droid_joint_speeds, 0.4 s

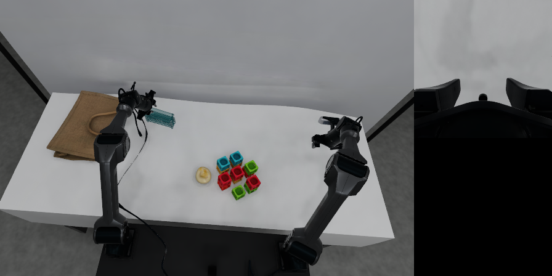R joints -29 129 -97 7 54 -25, 442 -483 133, 17 -1 -99, 5 100 0, 69. L joints 4 143 -117 -16 43 -51, 594 300 119, 46 -16 -87, -78 39 -48, 24. Camera -121 2 1101, 50 2 -86, 7 -100 2

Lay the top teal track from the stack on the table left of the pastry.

[0.00, 0.00, 0.00, 0.00, 0.00, 0.00, 0.30, 0.13, 0.11, -0.15, -0.19, 0.05, 0.05, 0.76]
